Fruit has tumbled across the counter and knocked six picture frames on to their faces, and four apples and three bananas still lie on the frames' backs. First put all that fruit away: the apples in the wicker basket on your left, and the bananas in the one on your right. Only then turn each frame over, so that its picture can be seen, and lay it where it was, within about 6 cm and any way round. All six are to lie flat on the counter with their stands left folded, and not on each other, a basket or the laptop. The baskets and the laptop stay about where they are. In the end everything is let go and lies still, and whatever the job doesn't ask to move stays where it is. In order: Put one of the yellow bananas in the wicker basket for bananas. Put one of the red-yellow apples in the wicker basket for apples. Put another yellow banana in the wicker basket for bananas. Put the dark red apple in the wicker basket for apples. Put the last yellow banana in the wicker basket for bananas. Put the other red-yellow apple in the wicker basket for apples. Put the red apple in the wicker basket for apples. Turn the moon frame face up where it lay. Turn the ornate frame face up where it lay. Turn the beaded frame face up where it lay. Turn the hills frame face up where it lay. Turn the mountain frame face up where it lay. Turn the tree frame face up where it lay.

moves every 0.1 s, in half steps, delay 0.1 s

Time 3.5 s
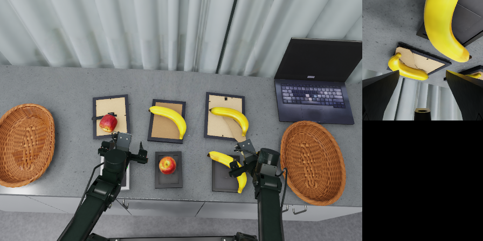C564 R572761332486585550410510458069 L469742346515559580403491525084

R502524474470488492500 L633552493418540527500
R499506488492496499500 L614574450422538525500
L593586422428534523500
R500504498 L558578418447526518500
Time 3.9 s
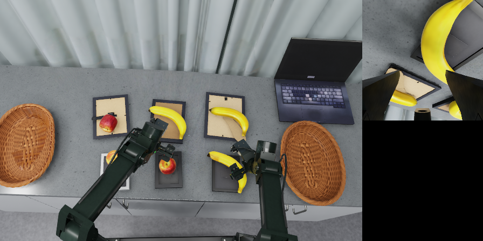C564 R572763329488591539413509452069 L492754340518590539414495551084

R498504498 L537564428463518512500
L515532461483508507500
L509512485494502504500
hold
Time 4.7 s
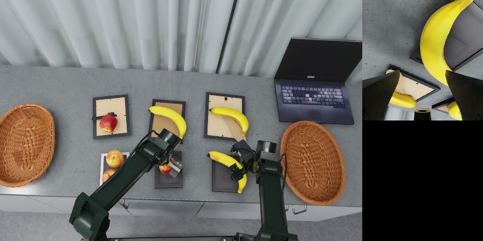C564 R572764329487592538413508452069 L496761330515596523418499558084

hold
hold
hold
hold
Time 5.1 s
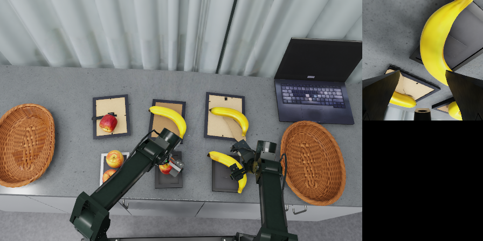C564 R572764329487592538413508452069 L496761331515596523418499558084

R501518480482494493500 L501520482494504500500
R503538458463488485500 L505540462488506501500
R502560470469490488500 L510562473490506501500
R501570492486494493500 L514568497
R501558510 L513560511
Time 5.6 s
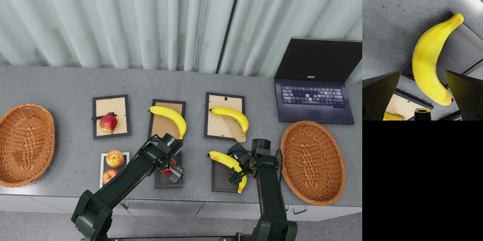C564 R571773324489597521416503446069 L497771327513598517420500560084

R501542514 L509544511
R503522510502500496490 L508522507502500496491
R504512504500502498490 L504510502500500498491
R504504502500502498474 L502502500500500498478
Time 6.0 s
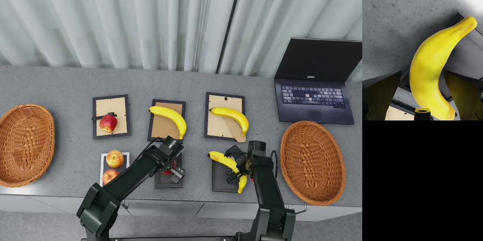C564 R571778326490597522416504445061 L498776328514597518420500560076

R504500500500502498479 L500502500498500498483
R504500500500502498471 L500500500500500498478
R504498500500502498480 L500498498500500498481
R504496498500500498482 L500496500500500500482
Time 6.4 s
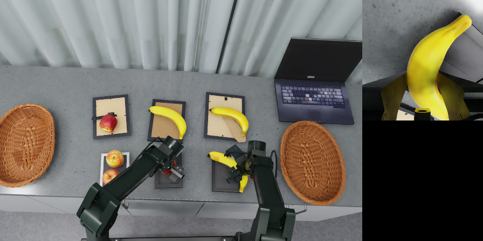C564 R571779326490597522416504446041 L498777328514597518420500560066

R502492500500500498482 L500492498498500500482
R502494500500500500482 L500494498
L502496498
hold
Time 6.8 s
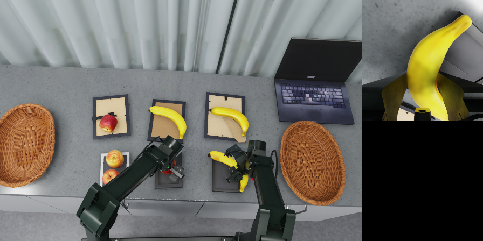C564 R571778326491597523416505446041 L498776328514597518420500560065

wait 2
R502470498500504500490 L496466500500496498490
R506440500500508500490 L492434499500490500490
R548416501500520500490 L452406503500474500490
R588414498498532500490 L412398502500462500490
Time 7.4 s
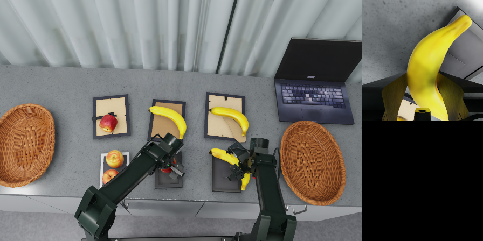C564 R573768327491597524414505450041 L497766328514597519417502555065

R623432496496538500490 L370418501498456502490
R631450497496534500490 L356436502500456504490
R638472497496532502490 L350456500498458504490
R640480502498530502490 L346466498498460502490
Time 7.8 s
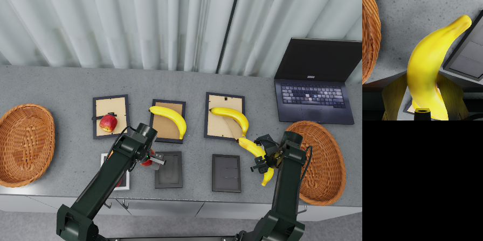C564 R600756328499597525404505474040 L472752330508597522404502528065

R640492504498530502490 L344476497498462502490
R640498505498530502490 L348482498500466502490
R640508505500530502490 L350490500500468502490
R640516505500530502490 L350494500500468500490
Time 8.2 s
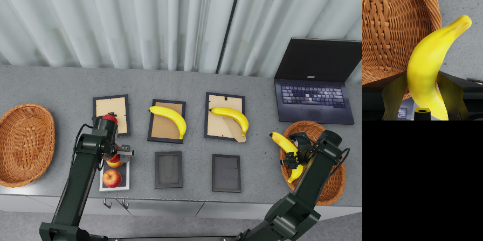C564 R628755329504597524400505495040 L441748331501597523400501501065

R638528505500532502490 L350498500500468500490
R636540505500534502490 L351502504500468500490
R620560504498536502490 L351510504500468500490
R608576501498536502490 L351514506500468500490
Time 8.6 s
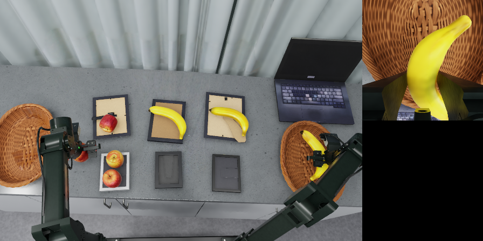C564 R654762330509597523401505516040 L412749331495598522403501477065

R568578503498528502490 L351520506500468500490
R538572503500520500490 L353526506502468500490
R514552503500510498490 L355538506502464500490
R508542505 L357548508502462500490
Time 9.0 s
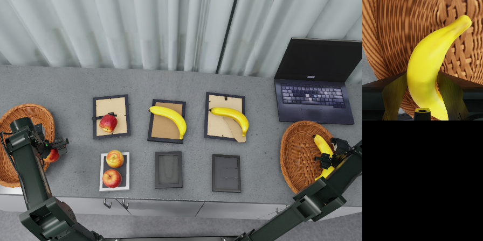C564 R662775329510597521404504529040 L384754332491598520411501455065

R504526502 L373568507502460500490
R504514502 L387582504502458500490
R502508502500502500514 L427582505502468500490
R502506502500502500510 L458574503502476502490
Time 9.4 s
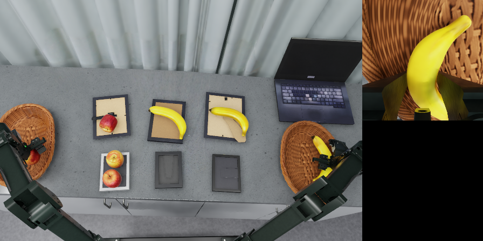C564 R663777330511597521404505529042 L363769333488598517424502435065

R502504502500502500512 L486552503500488502490
R502502500 L492540501500494502490
L496522500
L496512500
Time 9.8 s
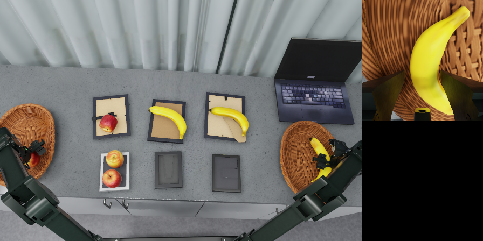C564 R663777330512597521405505530054 L362777334487598517427502431065

L496506498500498502514
L498504498498500502510
L498500498498500502511
hold
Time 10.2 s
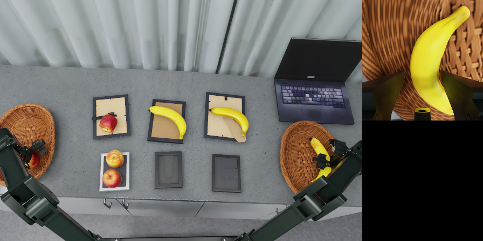C564 R663777330511597521405505530054 L362777334486597517428502431076

hold
hold
hold
hold
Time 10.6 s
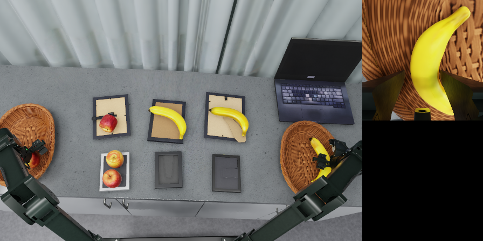C564 R663778330511597521405505530054 L362777333486597517428501431077

hold
R495460492 L507458492
R491422483 L513418485
R452398493504484500500 L548390497504514502500
R415398506508468503500 L579390513506526502500
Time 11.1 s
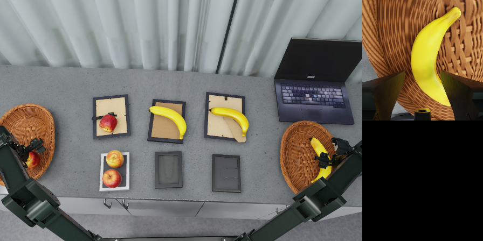C564 R661766328512597522405505529054 L364765332484597518427501432077

R372434527510458507505 L619426542506536500500
R347464544512456507505 L638456560508540501500
R342484553512460507505 L648484570508538501500
R350484556514464503500 L645494574510536501500
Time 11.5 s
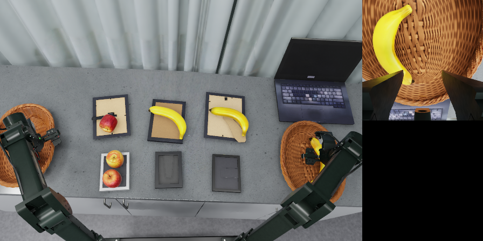C564 R635758334501596528400500504059 L388754342488596525412501452077

R352488558512468503500 L639500580512532503505
R350490558512470503500 L639506582512530503505
R350494558512472505500 L635516583510532503500
R350494556512474505500 L631526585508532503500
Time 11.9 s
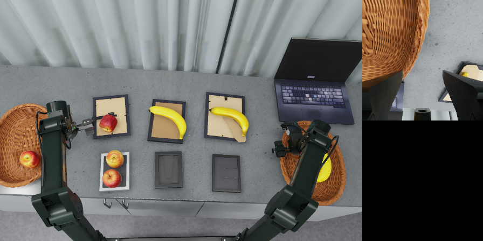C564 R606757344493594532401499483060 L416755357493594533403502474082

R352496556512474505505 L603532575508528503500
R350498556512474505500 L580532566510524503500
R352500558512474505500 L535520538508512503500
R352500558512474505500 L511506519504504502500
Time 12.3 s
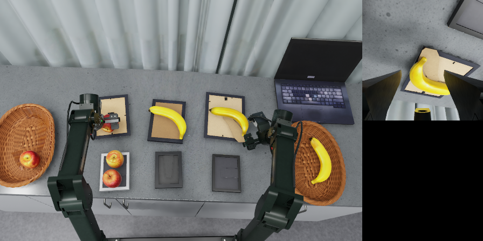C564 R578757354485592535406498465065 L433761368498593537401502489082

R352504558510474505500 L498496506
R352506558510474505500 L496498502
R354508558512474503500
R356510558512474503500
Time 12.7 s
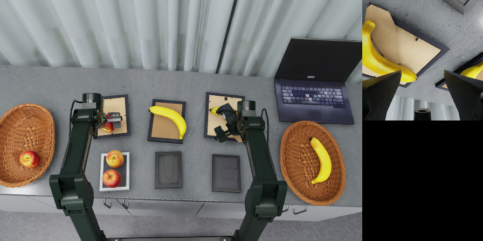C564 R549759365476590536414498448065 L432761369497593537401501489082

R356512560512472503500
R356516560512470505500
R376518552510472505500
R397518543508476505500
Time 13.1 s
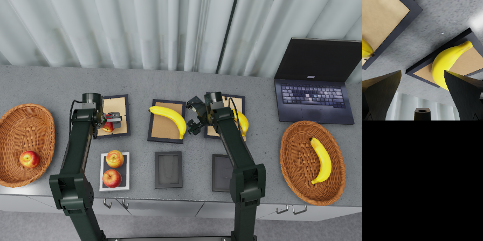C564 R523763376468588536426500433065 L432761369497593537401501489082

R444508524506484502500
R479502509504492500500
R496496502
R498496504
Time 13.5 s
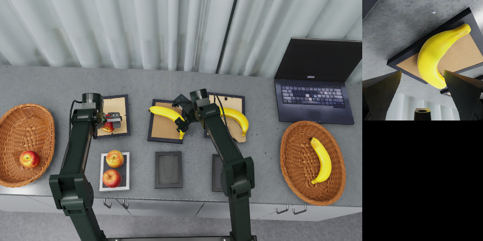C564 R515765378465587535430500429065 L432761369497593537401501489082

R500496504
R500496504
R496496502
R496498502
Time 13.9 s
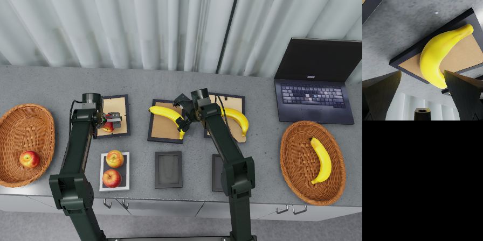C564 R516765379465587536430501429065 L432761369497593537401501489082

R498498500
hold
hold
hold
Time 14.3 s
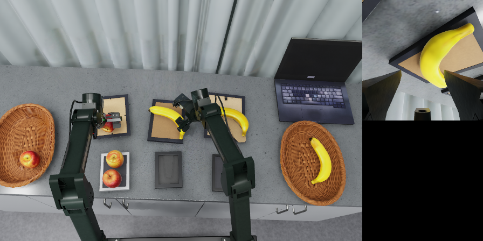C564 R516765379465586536430501428065 L432761369497593537401501489082

R479516509486502495500 L511524511502506500500
R459534517475502490500 L525548520504514502500
R461564511475504490500 L522562528504512500500
R478580501482504493500 L514560531504506500500
R491562507492504495500 L502546528
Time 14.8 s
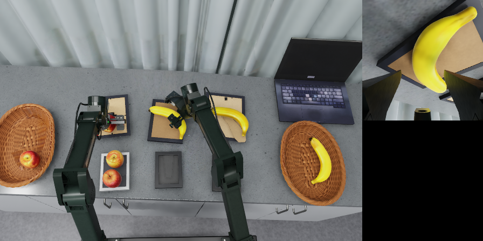C564 R507773382467591525431495428065 L435771373498592539400500495082

R493542516 L501536522
R501524510500504498494 L501518512500502498493
R506514506500504498494 L502508506500502498493
R506506502500502498476 L502500504500500498479
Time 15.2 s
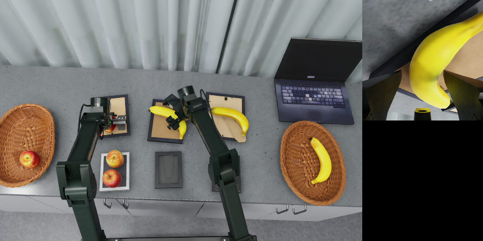C564 R507778384468591526430496429060 L434776375498592539400500495076

R506504502500502498479 L504496504502500498483
R506504500500502498471 L504496502502500498475
R506502500500502498479 L506494502502500498476
R504500500500502498481 L504492500500500498476
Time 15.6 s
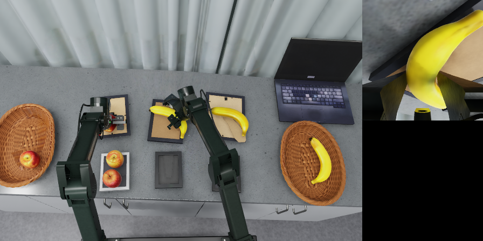C564 R507778384468591526430496429042 L434776375498592539400500495071

R504496500498502498481 L504490500
R502496500498502500481 L504490500
L502494502
L502494502
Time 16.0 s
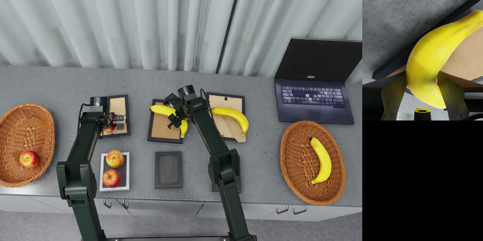C564 R508777384469591527429497429042 L434776375498592539400500495071

L504494502
L502496500
hold
hold
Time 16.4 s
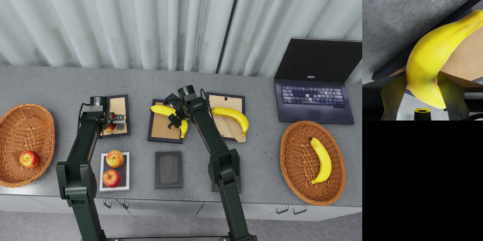C564 R508777384469591526429496430042 L434775375498592539400500495071

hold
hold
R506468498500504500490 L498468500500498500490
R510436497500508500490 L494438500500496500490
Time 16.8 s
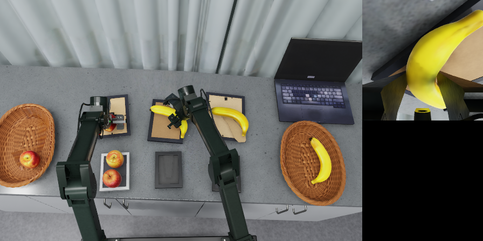C564 R508777384469592526429495430042 L434774375498592538400500495071

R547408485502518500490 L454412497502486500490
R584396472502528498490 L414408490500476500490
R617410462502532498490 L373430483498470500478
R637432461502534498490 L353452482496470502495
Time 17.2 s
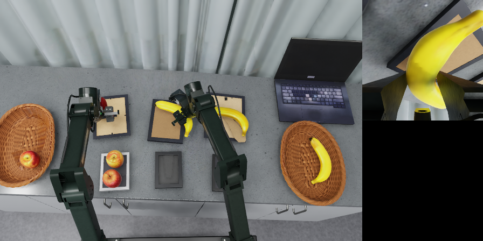C564 R519759378471591530420495440042 L422756376495591541401502483048

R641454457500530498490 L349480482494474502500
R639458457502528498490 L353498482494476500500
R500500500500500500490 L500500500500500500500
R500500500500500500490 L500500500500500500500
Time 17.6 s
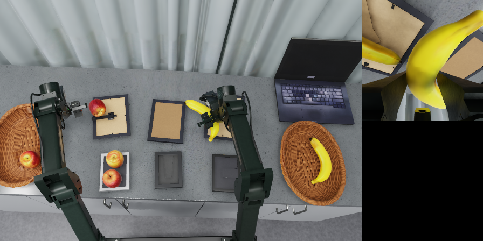C564 R542752373479592534411496455042 L397752373486591539406500467047

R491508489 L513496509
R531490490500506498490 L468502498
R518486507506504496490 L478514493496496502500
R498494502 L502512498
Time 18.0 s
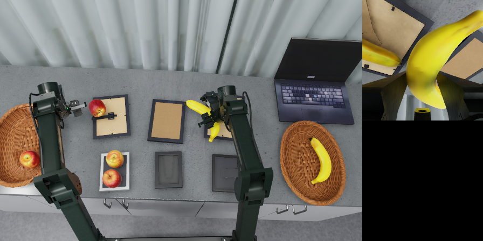C564 R541754371478592532411494454042 L399750374488590541405502469047

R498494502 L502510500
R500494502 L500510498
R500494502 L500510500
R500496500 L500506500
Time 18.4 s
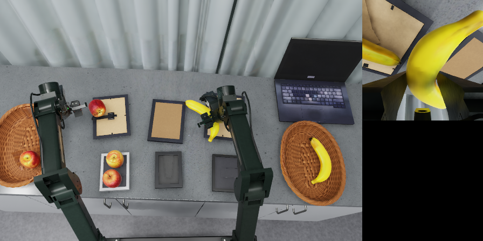C564 R541754372478592532411495454042 L400751374488591540405501469047

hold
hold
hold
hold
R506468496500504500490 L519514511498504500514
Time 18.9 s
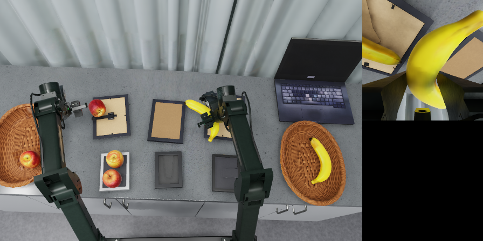C564 R541754372478592532411495454042 L400751374488591540405501469047

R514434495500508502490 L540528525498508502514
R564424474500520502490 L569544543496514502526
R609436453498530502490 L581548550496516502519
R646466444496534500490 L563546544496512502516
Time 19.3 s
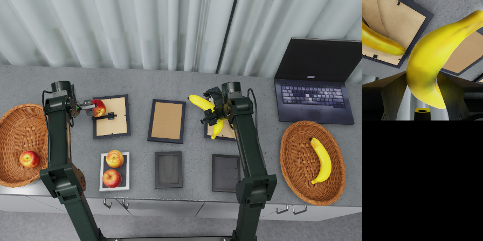C564 R550741368481591536407495463042 L411759381492592538402501479077

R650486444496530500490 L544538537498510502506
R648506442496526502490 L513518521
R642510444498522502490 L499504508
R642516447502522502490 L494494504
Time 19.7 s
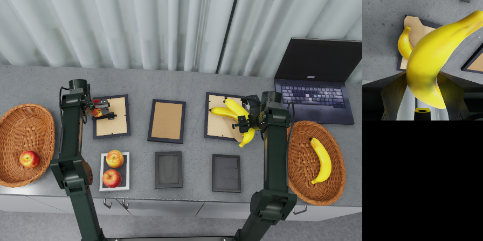C564 R580740357489592537401494485041 L417765385494593537401500483082

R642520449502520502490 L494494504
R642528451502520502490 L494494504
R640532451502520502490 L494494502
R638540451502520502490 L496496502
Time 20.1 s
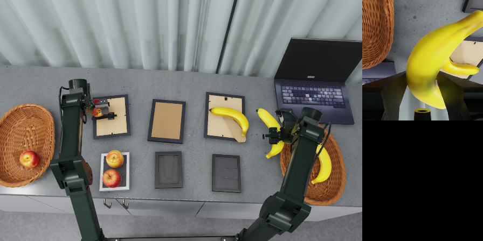C564 R608745347495592539400494501041 L417764385494593537401500483082

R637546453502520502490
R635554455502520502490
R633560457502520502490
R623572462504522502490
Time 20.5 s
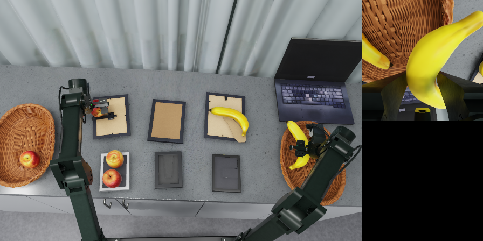C564 R635755337500592539402493517041 L417764385493592538401500483082

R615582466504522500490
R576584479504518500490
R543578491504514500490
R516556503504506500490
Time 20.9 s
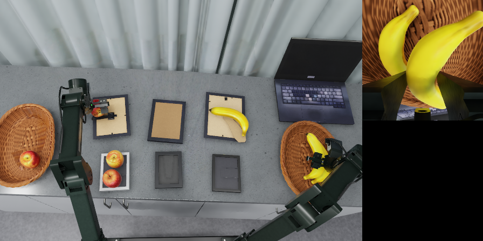C564 R650770331505592540405493529041 L417764385493592537401500483082

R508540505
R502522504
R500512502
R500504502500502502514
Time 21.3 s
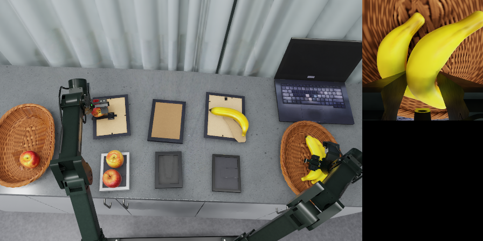C564 R651775332507591541405494530041 L417764385493592537401500483082

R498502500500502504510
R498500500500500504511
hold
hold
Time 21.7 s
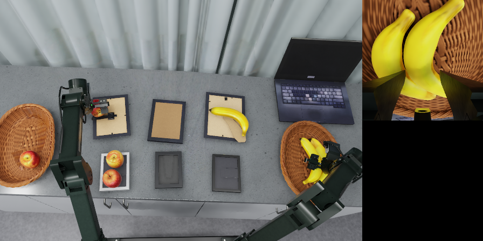C564 R651775332507591541405493531053 L417764385493592537401500483082

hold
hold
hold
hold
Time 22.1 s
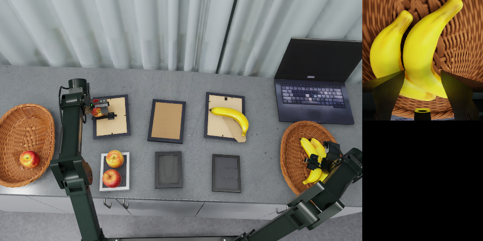C564 R651775332506591540405492531054 L417764385493592537401500483082

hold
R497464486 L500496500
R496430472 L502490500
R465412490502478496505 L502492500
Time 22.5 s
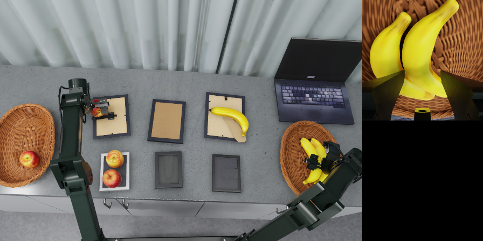C564 R650770330505591540405491530054 L417763385493592538401500483082

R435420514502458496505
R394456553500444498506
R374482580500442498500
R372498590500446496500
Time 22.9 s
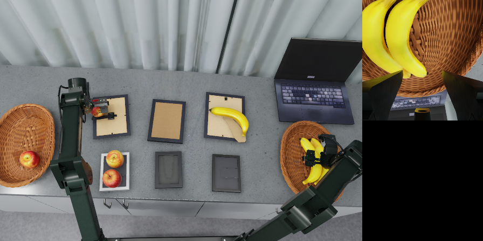C564 R635759338495591541400494502061 L417763385493592537401499483082

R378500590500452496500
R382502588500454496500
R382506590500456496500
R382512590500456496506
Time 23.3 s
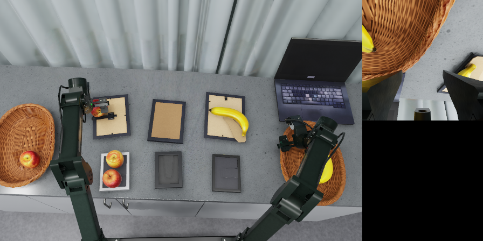C564 R612760356485591539404496471061 L417763385493592537401499483082

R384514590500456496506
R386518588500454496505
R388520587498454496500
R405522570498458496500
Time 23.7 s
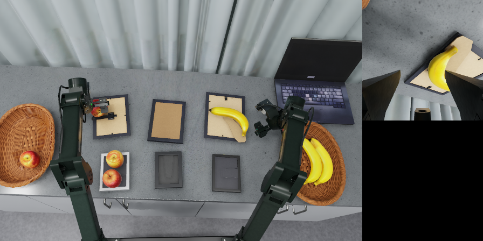C564 R591763374476591534417499444068 L417763385493592537401500483082

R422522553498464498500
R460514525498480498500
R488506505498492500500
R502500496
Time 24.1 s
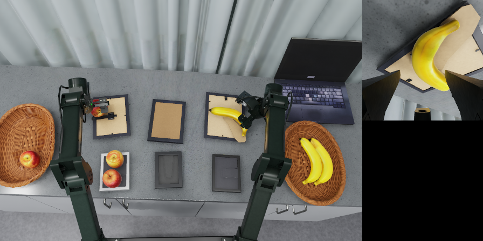C564 R580765382472591529428500431068 L417763385493592537401500483082

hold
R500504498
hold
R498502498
